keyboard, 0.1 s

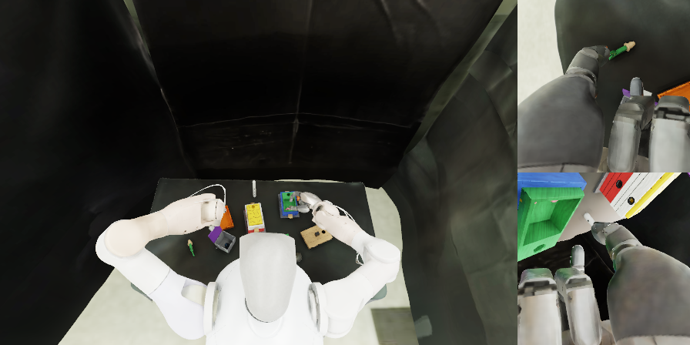R 157 1251 641, -70 71 10, -14 0 -99, 23, tips -44 -80 198, -41 -110 196, -22 -78 97, -3 -80 91, 16 -85 80. L -268 1107 468, -77 63 7, 58 65 49, 44, tips -48 71 197, -46 125 198, -25 78 97, -3 80 93, 15 86 83. Camera 1352, -1 83 56, 100 1 0

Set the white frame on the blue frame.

R> f1 s1 z3 L> z2
